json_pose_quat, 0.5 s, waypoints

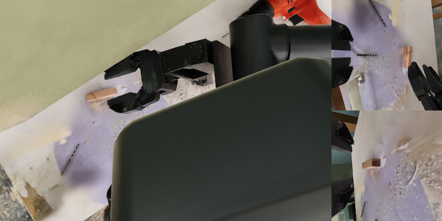R 339 46 60, 35 74 -58, -90 43 -1, 49. L 145 127 37, 70 -17 -70, -23 -97 0, 12. Camera 121 39 824, 14 -9 -99, -55 -84 0
{"right": {"position": [0.339, 0.046, 0.060], "rotation": [0.391, -0.477, 0.748, 0.244], "gripper": 0.049}, "left": {"position": [0.145, 0.127, 0.037], "rotation": [0.045, 0.915, -0.108, 0.387], "gripper": 0.012}}

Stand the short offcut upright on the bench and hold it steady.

{"right": {"position": [0.354, 0.071, 0.017], "rotation": [0.314, -0.536, 0.751, 0.223], "gripper": 0.048}, "left": {"position": [0.187, 0.115, 0.012], "rotation": [0.030, 0.952, -0.116, 0.281]}}
